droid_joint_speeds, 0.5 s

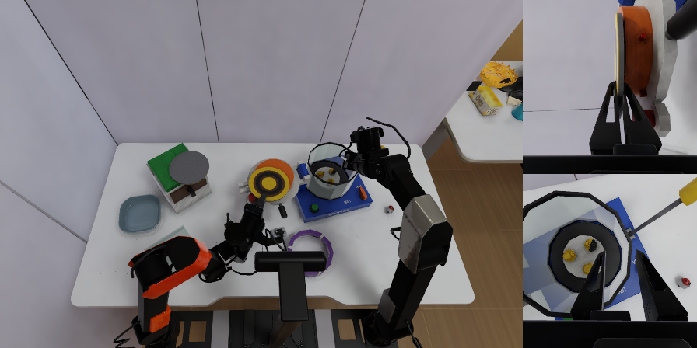R joints 14 108 -105 46 -16 20, 440 -267 187, 64 -12 -76, -19 -98 -1, 31. L joints -57 106 -32 -77 31 91, 327 21 164, 91 -41 -6, -6 2 -100, 5. Camera -81 49 943, 53 -2 -85, -1 -100 2

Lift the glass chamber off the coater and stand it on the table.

[-0.03, 0.01, 0.06, -0.03, -0.03, 0.04, 0.65, 0.00, 0.00, 0.00, 0.00, 0.00, 0.00, 1.00]
